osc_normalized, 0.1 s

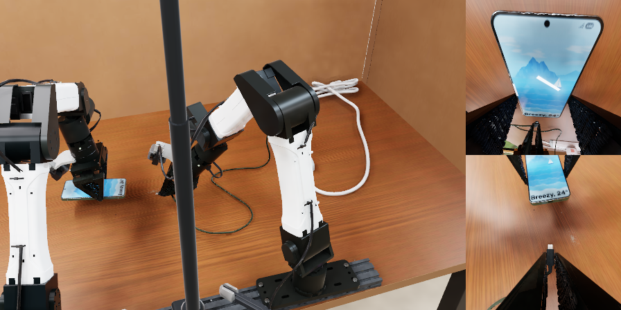R 337 -24 47, 16 66 -74, 93 -35 -11, 10. L 379 124 59, -11 -18 -98, 99 -14 -8, 72. Camera -551 63 820, 76 -22 -61, -28 -96 0

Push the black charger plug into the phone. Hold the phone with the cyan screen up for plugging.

[0.006, 0.031, 0.007, 0.001, 0.000, 0.057, 1.00, 0.003, -0.001, 0.000, 0.000, 0.000, 0.000, -0.25]
